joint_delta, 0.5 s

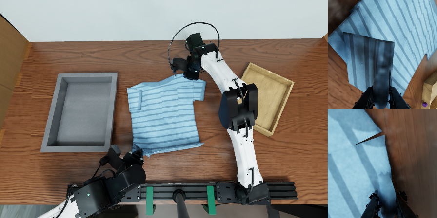R joints 19 150 132 -57 -8 -63, 533 -55 28, 22 21 -95, 97 -16 19, 12. L joints -63 22 19 -51 -28 -112, 142 146 109, 66 -25 -71, 59 -42 69, 11. Camera 64 35 799, 35 3 -94, 1 -100 -3

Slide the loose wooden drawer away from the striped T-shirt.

R478497505519511495488 L511452447526523495489
